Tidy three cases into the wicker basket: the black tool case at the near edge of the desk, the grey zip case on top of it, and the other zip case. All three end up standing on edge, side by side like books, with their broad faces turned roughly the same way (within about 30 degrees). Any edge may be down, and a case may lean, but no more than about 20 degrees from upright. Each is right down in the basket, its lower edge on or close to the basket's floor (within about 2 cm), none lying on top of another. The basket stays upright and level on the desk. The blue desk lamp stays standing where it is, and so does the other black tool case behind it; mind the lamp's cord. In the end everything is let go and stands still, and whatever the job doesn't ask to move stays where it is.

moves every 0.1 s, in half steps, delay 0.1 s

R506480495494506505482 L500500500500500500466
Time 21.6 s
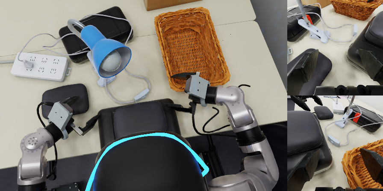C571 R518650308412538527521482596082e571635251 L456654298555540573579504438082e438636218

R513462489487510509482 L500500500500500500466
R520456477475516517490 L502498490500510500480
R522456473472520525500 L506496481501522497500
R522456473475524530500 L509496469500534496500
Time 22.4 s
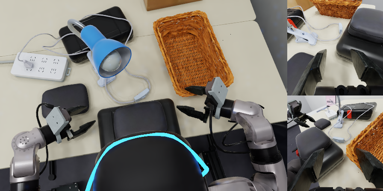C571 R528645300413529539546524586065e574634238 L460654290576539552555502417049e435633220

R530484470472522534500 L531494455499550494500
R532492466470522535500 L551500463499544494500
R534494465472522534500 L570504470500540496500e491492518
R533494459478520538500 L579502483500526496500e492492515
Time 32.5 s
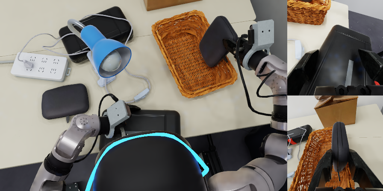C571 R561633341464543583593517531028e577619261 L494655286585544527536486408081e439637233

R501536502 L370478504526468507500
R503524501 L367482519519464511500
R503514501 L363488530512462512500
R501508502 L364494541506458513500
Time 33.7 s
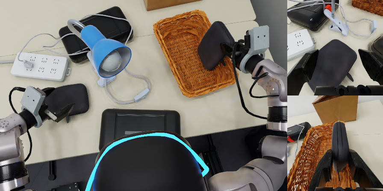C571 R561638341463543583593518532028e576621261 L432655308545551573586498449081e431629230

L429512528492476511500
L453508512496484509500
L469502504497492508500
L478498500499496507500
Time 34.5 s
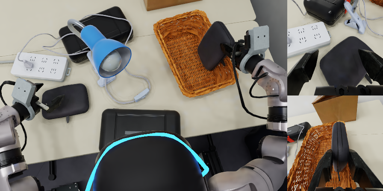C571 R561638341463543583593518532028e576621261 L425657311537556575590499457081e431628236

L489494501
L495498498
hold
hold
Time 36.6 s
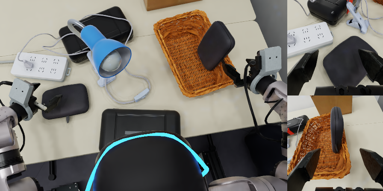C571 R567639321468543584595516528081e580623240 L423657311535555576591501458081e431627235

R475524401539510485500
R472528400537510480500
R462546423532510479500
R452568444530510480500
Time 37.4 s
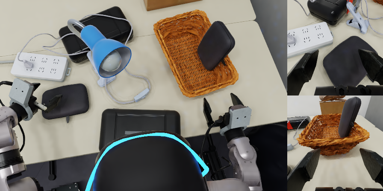C571 R554652306482518597598497519081e562639216 L423657311535555576591501458081e431627235

R462514514495498498500
R463512516
R468510512
R472508507
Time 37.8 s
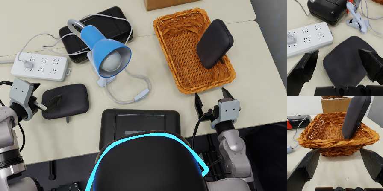C571 R549653310482519596598496519081e561642220 L423657311535555576591501458081e431627235

R482508500
R487508496
R490506494
R490506494
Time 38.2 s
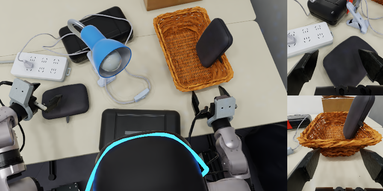C571 R548653310482520596598496519081e561642221 L423657311535555576591501458081e431627235

R490506494
R490506494
R493504495
R496502496
hold
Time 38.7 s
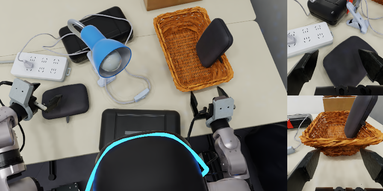C571 R547654310481520596598497520081e561642221 L423657311535555576591501458081e431627235

hold
hold
hold
R505502470496496509500 L500502500498502501460
R509502442493492517500 L500504500498502501460
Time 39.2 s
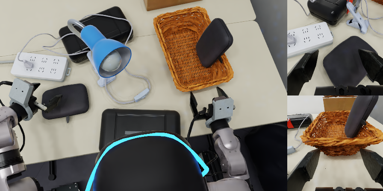C571 R547654308481521596598497520081e561641218 L423657311535555576591501458068e431627235

R507500420489488532500 L500508500498504501460
R500492420489486541500 L501510502498504501460
R497496421486488547500 L501510502498504501471
R495498422483488546500 L503512501496506500488
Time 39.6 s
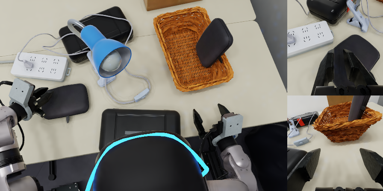C571 R548657293469526591594519527081e561633207 L423658311535557575590501457007e430627236

R497508417478488546500 L504512500496506500500
R500518411476488546500 L504512500496506500500
R507532403475488544500 L504510500
R512540394477486543500 L503508501
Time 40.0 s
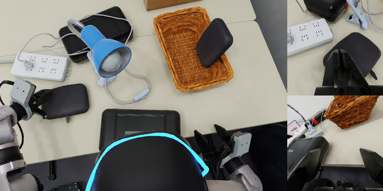C571 R546660277454529584583548530081e560625200 L423659311537558572589501454004e431627237

R506536410478488545500 L504506503
R497530428478488546500 L505504502
R486518449477490547500 L507502501
R482512460477490547500 L507502501
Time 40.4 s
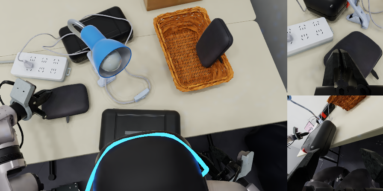C571 R545666263439524575564571529081e561622198 L422660311537558572589501454004e431627238

R477504471477490547500 L505502502
R473504478474490546500 L503504501
R471500483473490545500
R471500487472490543500
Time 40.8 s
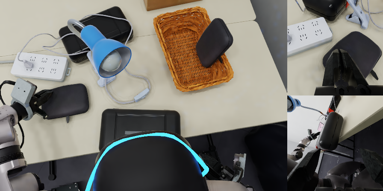C571 R539666260427516567540588524081e564624201 L423660311538559572589500454004e431627238

R471498490473492540500
R470498493474492538500
R467496496474492533500
R465498502475490530500
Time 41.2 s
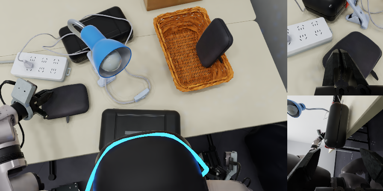C571 R532665259420507559519597514081e566627205 L423660311538558572588500453004e431627238

R455498509477492525500
R448498517479492521500
R446498522486496516500
R448498526490498512500
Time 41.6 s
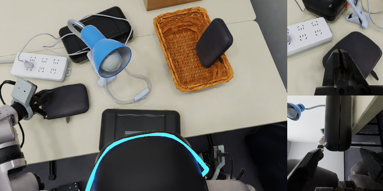C571 R523665262416503553507600505081e566631208 L423660311538558572588500453004e431627238

R453500523493502508500
R459498520494502505500
R466498517496502504500
R472498516
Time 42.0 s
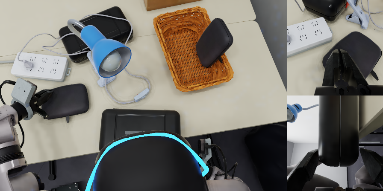C571 R515665266416503554505600503081e563635210 L423660311538558572588500453004e431627238

R484498508
R493498504
hold
hold
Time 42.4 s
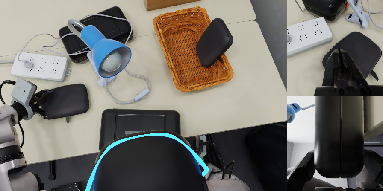C571 R513665268415503553506600502081e562636211 L423660311538558572588500453004e431627238

R500496500
hold
hold
hold
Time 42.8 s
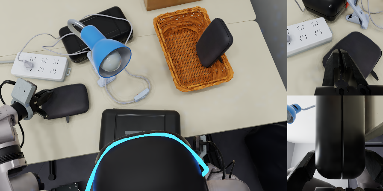C571 R513665268416502554504600502081e562636211 L423660311538558572588500453004e431627238

hold
hold
hold
R500502500500500500460 L503512501
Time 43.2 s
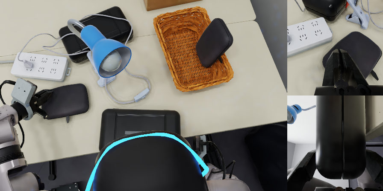C571 R513665268416502554504600502081e561636211 L423660311538558572588500453004e431627238

R500500500500500500460 L505524502
R500502500499500498460 L503536501
R500506500498500496460 L500540500
R500504500499500498460 L497534499
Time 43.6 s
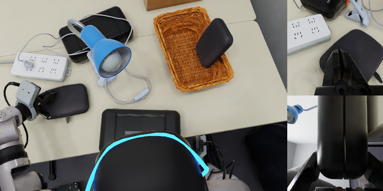C571 R513664268416501554502600502065e561636211 L424665312539557573588501453004e432629239

R500502500499500498460 L498532496
R500472500502500499490 L498530492494498501500
R501442502 L498528487492498502500
R505402515515506499490 L498528487491498500500
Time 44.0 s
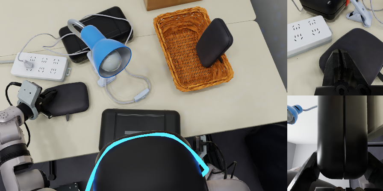C571 R513662267416505554505600500065e562635209 L424665313539555574588503452004e433629240

R509372531529510499490 L498528487491498500500
R511360566544518498490 L498528487489496501500
R511352595555522502490 L500526487489496501500
R510364615556524501490 L500526487489496501500
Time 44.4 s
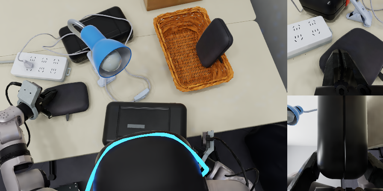C571 R516650275422510561520597510065e563633209 L424665314538555574588504452004e433629240

R513382621550526497490 L499526485490498498500
R511396622542526495490 L499526485490498498500
R511398622539526494490 L499526485490498498500
R512396619537528493490 L499526485490498498500
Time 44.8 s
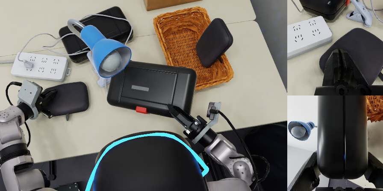C571 R518638298433506574536590525065e563641224 L424665314538555574587504452004e433629240

R514396618534530492490 L499526485490498498500
R513394616529534490490 L499526485488498499500
R511388613526534489490 L499526485488496499500
R511374602520538490490 L505526464488496499500
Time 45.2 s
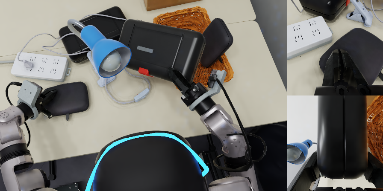C571 R520626319448506585552582526065e561643246 L424665314539555574587504452004e433630238

R511364593515542490490 L510526444488498499500
R512354574509542487490 L521524420489498496500
R516348559507542483490 L528524408488498495500
R522364540509534473490 L539520403489498496500
